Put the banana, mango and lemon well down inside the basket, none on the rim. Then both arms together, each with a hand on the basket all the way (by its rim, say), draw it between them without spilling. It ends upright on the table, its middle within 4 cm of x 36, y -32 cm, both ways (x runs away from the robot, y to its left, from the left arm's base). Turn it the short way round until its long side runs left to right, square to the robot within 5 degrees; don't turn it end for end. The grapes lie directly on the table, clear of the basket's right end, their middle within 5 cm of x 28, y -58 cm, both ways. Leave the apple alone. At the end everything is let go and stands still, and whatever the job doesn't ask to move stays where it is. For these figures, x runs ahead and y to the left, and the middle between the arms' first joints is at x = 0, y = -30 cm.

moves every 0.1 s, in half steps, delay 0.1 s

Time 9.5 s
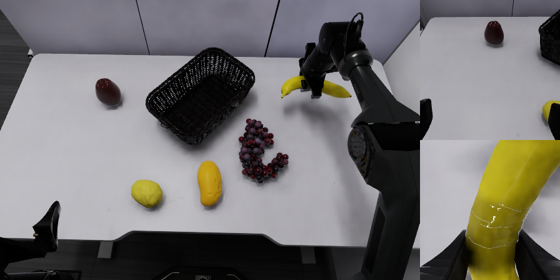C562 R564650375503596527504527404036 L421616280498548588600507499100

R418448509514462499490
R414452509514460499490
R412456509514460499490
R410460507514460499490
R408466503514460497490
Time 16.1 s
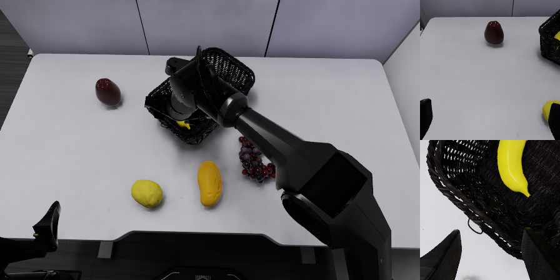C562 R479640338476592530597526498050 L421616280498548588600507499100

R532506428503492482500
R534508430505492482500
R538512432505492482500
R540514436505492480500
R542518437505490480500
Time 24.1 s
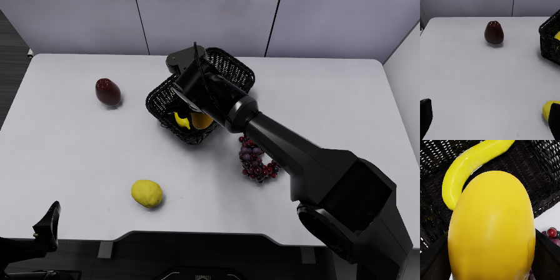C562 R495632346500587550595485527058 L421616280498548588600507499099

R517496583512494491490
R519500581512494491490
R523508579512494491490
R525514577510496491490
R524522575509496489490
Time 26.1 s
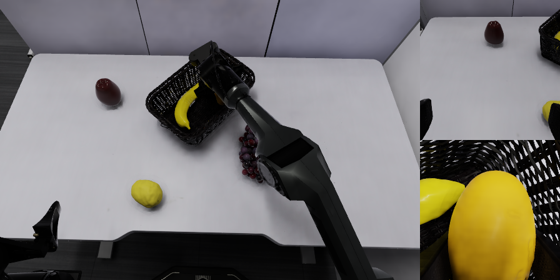C562 R509661382512584554588466534058 L421616280498548588600507499099

R498514504
R498512504500500500490
R498504504
R498498504
R498492504
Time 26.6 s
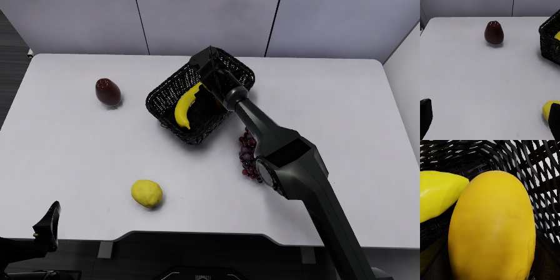C562 R509665382513584552587466535058 L421616280498548588600507499099

R498490504
R498490504
R498490504
R498490504
R498490504
R498492504
R498492502
R498494502
R498496502
R500496500
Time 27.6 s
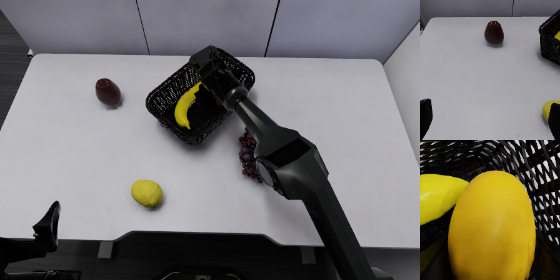C562 R509664382512584553587466534058 L421616280498548588600507499099

hold
hold
hold
hold
hold
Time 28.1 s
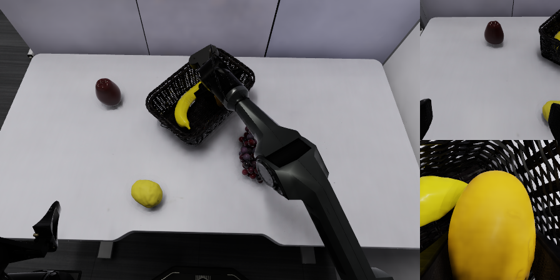C562 R508664382512584553587466534058 L421616280498548588600507499099

hold
hold
R500500500500500500516
R500500502500500500516
R500500500500500500512
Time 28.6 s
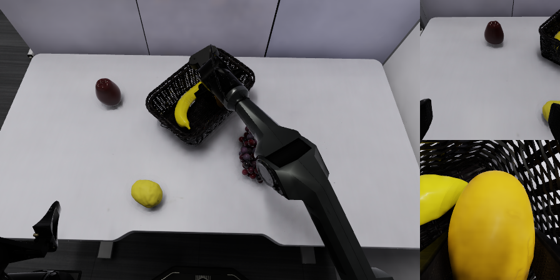C562 R509664382512584553587466535066 L421616280498548588600507499099

hold
hold
hold
R497474488
R494448474
R493420456496502500500
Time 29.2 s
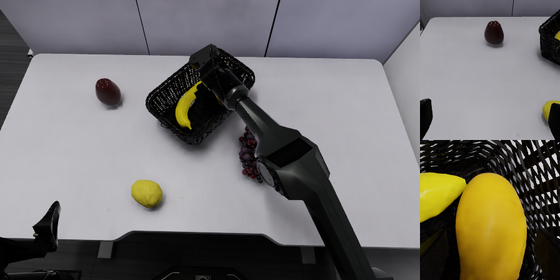C562 R509662382512584553587466534072 L421616280498548588600507499099

R495408442494504502500
R500420432490508505500
R506438430486512509500
R518462427481520515500
R526478424477524517500
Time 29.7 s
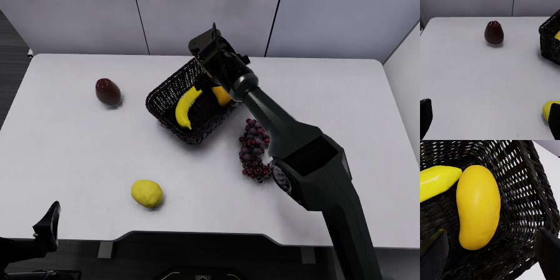C562 R510643372512585551590469532072 L421616280498548588600507499099

R531490420473528520500
R537498422473532520500
R541504421471534520500
R539506420471534520500
R537512418471536520500
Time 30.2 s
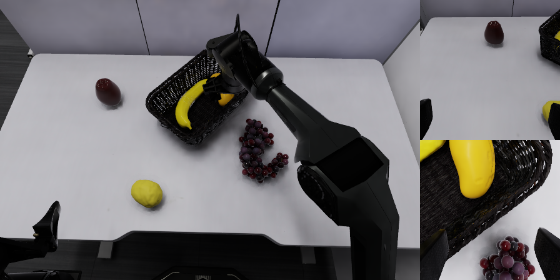C562 R517639357509593536597484518072 L421616280498548588600507499099

R535514418473536518500
R533520416473536518500
R531522416473534516500
R519518443481524511500
R515520451482522509500
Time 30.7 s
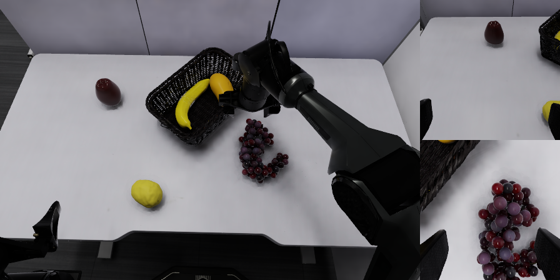C562 R524641342504598519600496497072 L421616280498548588600507499099

R513524453482520509500
R513524451482520509500
R506518466486516507500
R503520476488512505500
R501522480490510505500
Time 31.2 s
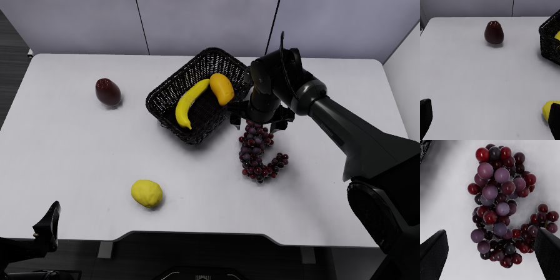C562 R527644334502600510599499486072 L421616280498548588600507499099

R501524480490510503500
R501524482490508503500
R499522484492508502500
R499522484492508502500
R501522484492508502500
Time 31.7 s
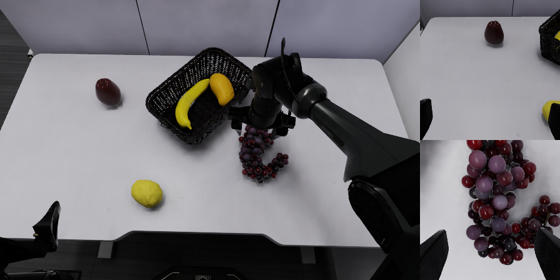C562 R528647331502600506598499482072 L421616280498548588600507499099

R501520486492508502500
R499516490494506502500
R498510492494504502500
R496508492496504502500
R496508492
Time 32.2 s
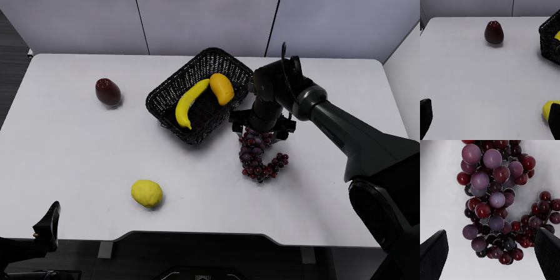C562 R529649330501600504598499480072 L421616280498548588600507499099

R496508492
R498506494
R498506496
R498504498
hold
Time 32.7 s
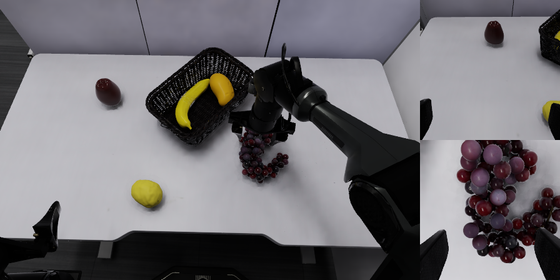C562 R528649329501600503598500479072 L421616280498548588600507499099

hold
hold
R500530502498498500517
R500556504498498500517
R502548502498498500507
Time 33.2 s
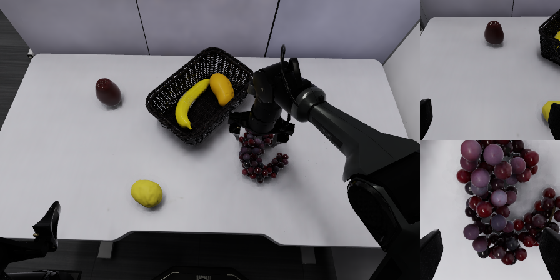C562 R528651329501600502598500478085 L421616280498548588600507499099

R502550502
R502546504
R502546504
R502532502
R502526502
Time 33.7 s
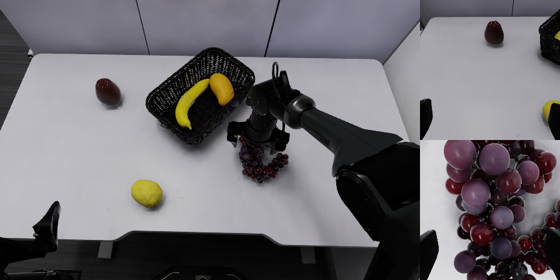C562 R529662329501600501598499478089 L421616280498548588600507499099

R502524502
R502524502
R502522502
R502520502
R502520502
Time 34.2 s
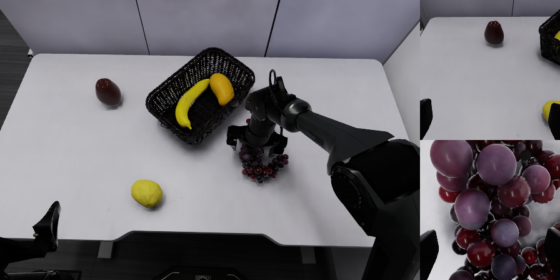C562 R529667330501600502598499478089 L421616280498548588600507499099

R502520500
R502516500
R502510500
R502504500
hold
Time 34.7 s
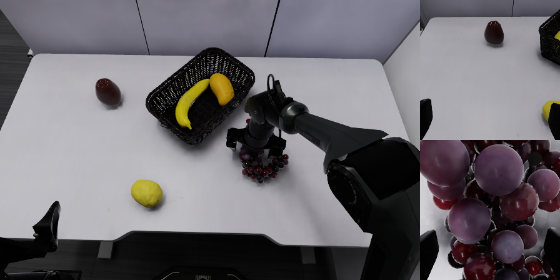C562 R529670330501600502598500478089 L421616280498548588600507499099

hold
hold
hold
hold
hold
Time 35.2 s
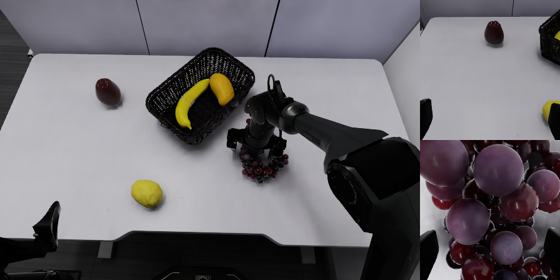C562 R529670330501600501598500479089 L421616280498548588600507499099

R500500500500500500491
R500500500500500500491
R500500500500500500482
R500500500500500500482
R500500500500500500482
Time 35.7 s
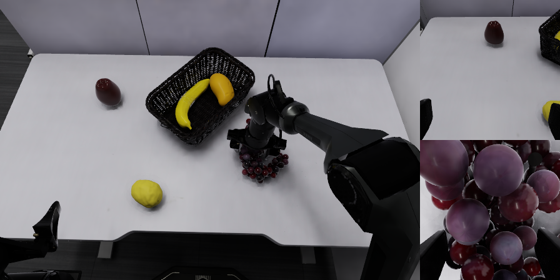C562 R529670330501600501598500479069 L421616280498548588600507499099

R500500500500500498482
R500500500500500498482
R500500500500500500482
R500502500498500498482
R500502500500500498482
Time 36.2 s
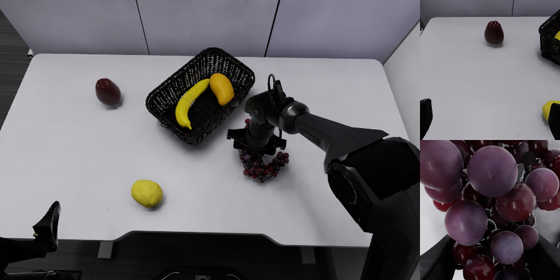C562 R529670330500600502598500479053 L421616280498548588600507499099

R500502500500500500491
R500502502500500500491
R514480497500500498491
R526456494
R546448491
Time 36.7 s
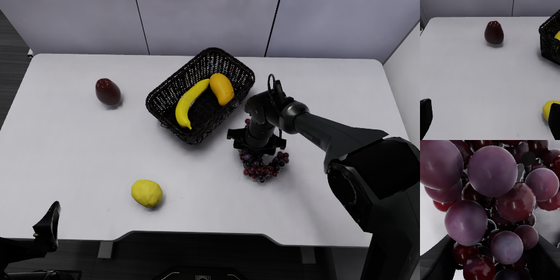C562 R529669330501600501598500479053 L421616280498548588600507499099

R561444486
R571456482
R573466478
R573478474
R572484472
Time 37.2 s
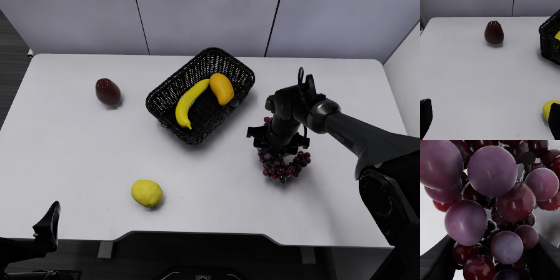C562 R542662326501600500597499477053 L421616280498548588600507499099

R570494470
R568500470
R543498483506498500490
R535502486506498500490
R533506486506496500490
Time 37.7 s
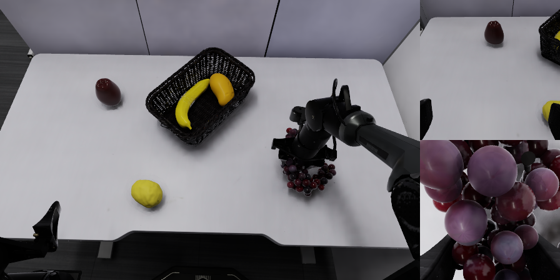C562 R555663318501600498597498477053 L421616280498548588600507499099

R533508484506496502490
R523502491506498502490
R516504497506498500490
R510506499506498500490
R510508499506498502490
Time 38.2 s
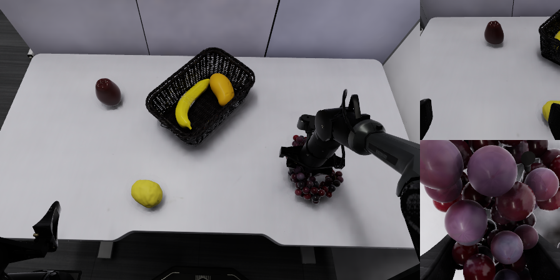C562 R560666315501600498598498478053 L421616280498548588600507499099

R510510499
R508510500
R506510500
R506512500
R506510500
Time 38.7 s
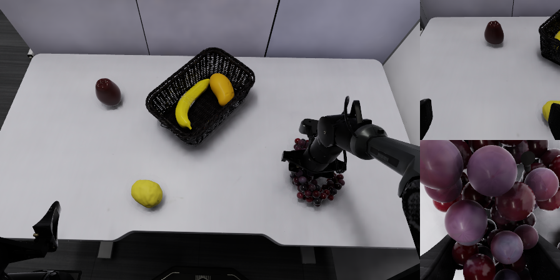C562 R561669314501600499598499479053 L421616280498548588600507499099

R504504502
hold
hold
hold
hold
hold
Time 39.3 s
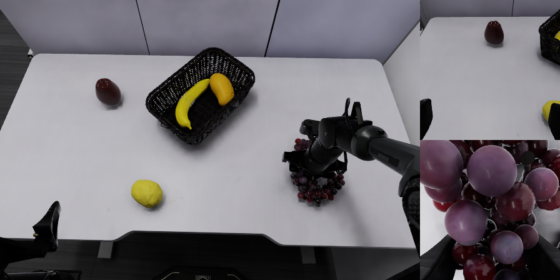C562 R562669314501600501598499479053 L421616280498548588600507499099

hold
hold
hold
hold
R500502498500500498530
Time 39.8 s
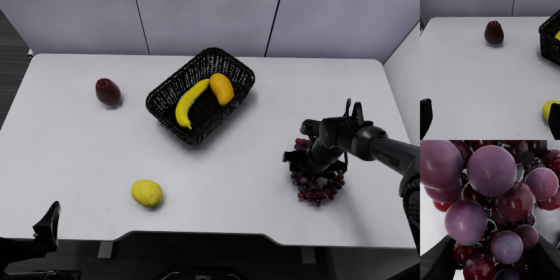C562 R562670314501600501598500479053 L421616280498548588600507499099

R500502498500500498530
R500500498500500500519
R500498504
R498496504
R498496506
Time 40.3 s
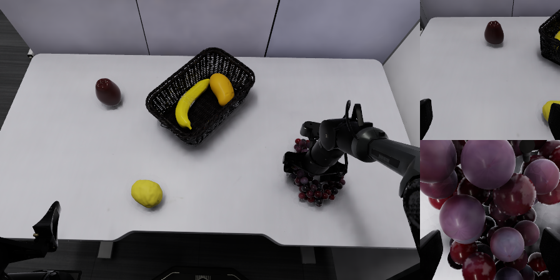C562 R562670313501600500598499479082 L421616280498548588600507499099

R498498504
R503468510506500500500 L507500510491498486500
R505440514510500499500 L513502519482498473500
R509418521518498501500 L520502527476494463500
R515412521524498501500 L524500531474494461500
R521414523528498500500 L526500533474490463500
R523414523530496500500 L528502534474490463500
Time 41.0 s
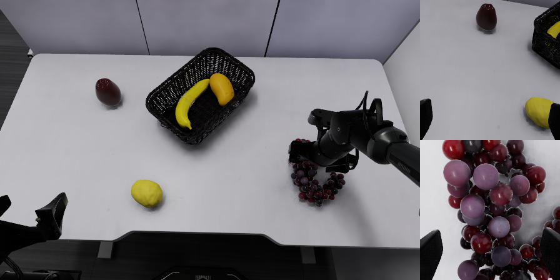C562 R563658317500599512598503479082 L423618283505561579599488502099

R525414523532494498500 L530504536472488464500
R527412522536494498500 L534504538470486464500
R529412520538494496500 L534508538470484468500
R531412520540494494500 L538512536468484468500
R521442513528496496500 L542516536468482470500
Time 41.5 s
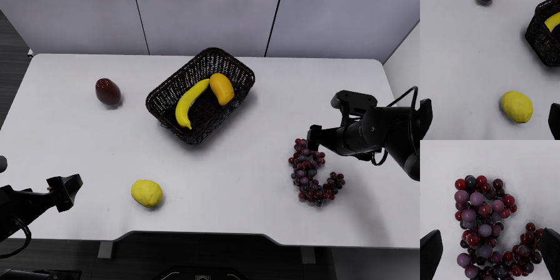C562 R569641321501594535598506482082 L429620290514575564593468517099

R510472505514498497500 L544520535466480472500
R502490502 L544524535467478476500
R500496500 L542528536467476482500
L546532533465476484500
R500496500 L546536531465474486500
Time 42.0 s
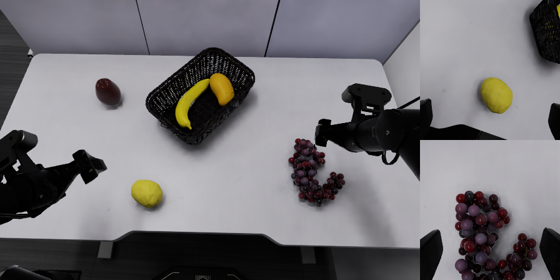C562 R571636323501590543598506483082 L438626296521587545583460540099

L548542527465472490500
L549546523465472492500
L551552519466470494500
L551556517466470496500
L549554511468470500500
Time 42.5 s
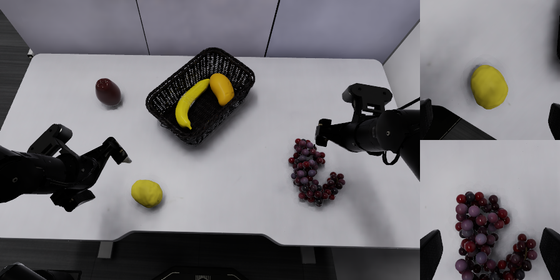C562 R571636323502590543598506483082 L447637300519595524570470564099

L545550507472474502500
L538540504478478501500
L524526503488486501500
L522520501490488501500
L520520501490490501500
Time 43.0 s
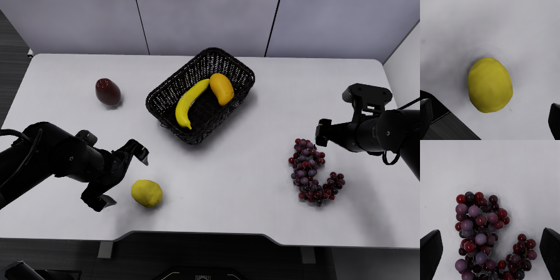C562 R571636323502590543598506483082 L454647301513599510560484579099

L520520499490490503500
L518518499492492502500
L516516499492492500500
L514516499494494500500
L516516499494494502500
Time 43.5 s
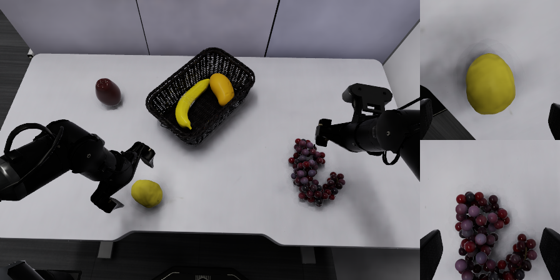C562 R571636323502590543598506483082 L456650300511599505555490583099

L516514499494494502500
L512510499496496500500
L508504500
L506502500
L506502500
